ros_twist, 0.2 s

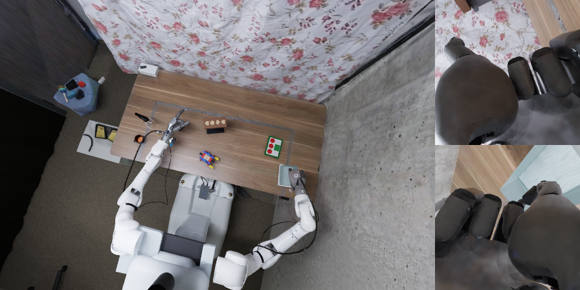R 470 -535 95, 13 -28 -95, -99 -14 -10, 31, tips -27 -150 234, -26 -190 234, 0 -139 141, 17 -145 132, 34 -150 121. L 661 201 156, 43 -90 10, 84 36 -40, 97, tips -55 117 234, -58 232 229, -8 139 139, 10 147 132, 30 150 125. Camera 310 -83 1305, 19 5 -98, 25 -97 0

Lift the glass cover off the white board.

right_twist: {linear: {x: 0.000, y: -0.003, z: -0.015}, angular: {x: -0.01, y: -0.02, z: -0.01}}
right_gripper: {position: 0.023}
right_thumb: {thumb_x: 0.009, thumb_y: -0.021, thumb_z: -0.007}
right_index: {index_x: 0.008, index_y: 0.027, index_z: -0.007}
right_middle: {middle_x: 0.000, middle_y: 0.000, middle_z: 0.000}
right_ring: {ring_x: 0.000, ring_y: 0.000, ring_z: 0.000}
right_little: {little_x: 0.000, little_y: 0.000, little_z: 0.000}
left_twist: {linear: {x: 0.000, y: 0.000, z: 0.000}, angular: {x: 0.00, y: 0.00, z: 0.00}}
left_gripper: {position: 0.097}
left_thumb: {thumb_x: 0.000, thumb_y: 0.000, thumb_z: 0.000}
left_index: {index_x: 0.000, index_y: 0.000, index_z: 0.000}
left_middle: {middle_x: 0.000, middle_y: 0.000, middle_z: 0.000}
left_ring: {ring_x: 0.000, ring_y: 0.000, ring_z: 0.000}
left_little: {little_x: 0.000, little_y: 0.000, little_z: 0.000}
